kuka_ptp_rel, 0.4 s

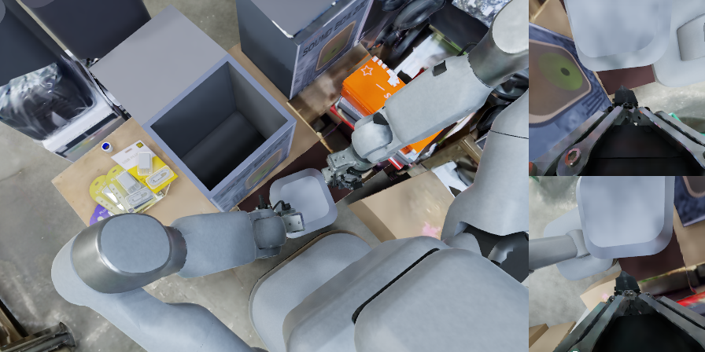R joints -113 -52 40 129 82 -23 -8, 232 -196 138, -12 16 -98, 96 -24 -15, 0. L joints 124 83 -66 -127 -76 29 -10, 284 23 138, 15 -17 -97, -90 38 -21, 0. Camera 199 91 1204, 17 -12 -98, -58 -82 0

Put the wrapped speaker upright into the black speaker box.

R: PTP_REL {A1 -10.03, A2 -3.45, A3 1.88, A4 -5.00, A5 0.71, A6 3.81, A7 4.53}
L: PTP_REL {A1 8.61, A2 2.07, A3 1.37, A4 5.11, A5 2.52, A6 0.85, A7 -3.36}
L: GRIP(0.3)
